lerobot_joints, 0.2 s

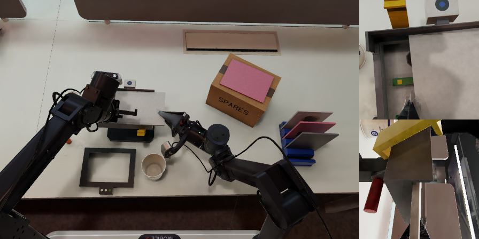R joints 28 105 42 63 -29 -91, 382 -12 158, 55 84 0, 0 0 100, 5. L joints -28 97 94 -58 -12 -18, 395 135 169, 47 -7 -88, -13 -99 0, 0. Camera 8 -11 957, 41 -6 -91, -2 -100 6
{"right_j1.pos": 28.3, "right_j2.pos": 105.3, "right_j3.pos": 42.3, "right_j4.pos": 63.2, "right_j5.pos": -29.3, "right_j6.pos": -91.2, "right_grip.pos": 6, "left_j1.pos": -28.2, "left_j2.pos": 97.3, "left_j3.pos": 94.5, "left_j4.pos": -58.3, "left_j5.pos": -11.5, "left_j6.pos": -17.7, "left_grip.pos": 0}

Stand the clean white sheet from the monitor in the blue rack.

{"right_j1.pos": 27.3, "right_j2.pos": 103.0, "right_j3.pos": 42.2, "right_j4.pos": 60.7, "right_j5.pos": -31.3, "right_j6.pos": -90.9, "right_grip.pos": 0, "left_j1.pos": -28.2, "left_j2.pos": 97.3, "left_j3.pos": 94.5, "left_j4.pos": -58.3, "left_j5.pos": -11.5, "left_j6.pos": -17.7, "left_grip.pos": 0}
